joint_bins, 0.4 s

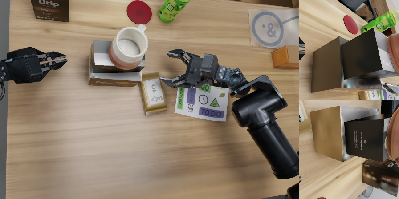R joints 3 -27 24 -103 9 15 45, 401 -63 80, 35 76 -55, 94 -30 18, 74. L joints 3 43 -14 -81 2 -23 -52, 413 247 84, 38 -78 -50, -91 -21 -35, 4. Camera 180 213 762, 16 -30 -94, -7 -95 29

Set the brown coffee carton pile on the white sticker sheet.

111 126 139 148 129 105 145 173 99 122 114 165 120 89 107 7
